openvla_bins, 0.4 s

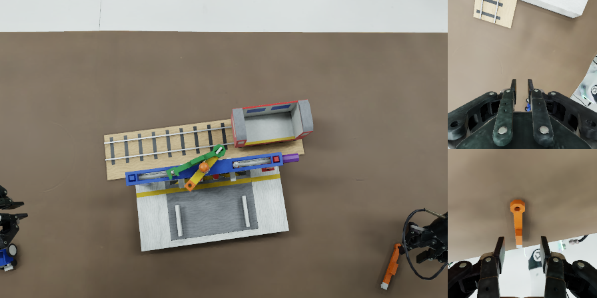R 479 269 789, -26 64 73, 89 45 -8, 43. L -397 120 592, -2 17 98, 40 90 -15, 20. Camera 873, 1 -15 -99

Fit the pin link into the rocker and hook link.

128 128 128 128 128 128 124 128 128 128 128 128 128 59
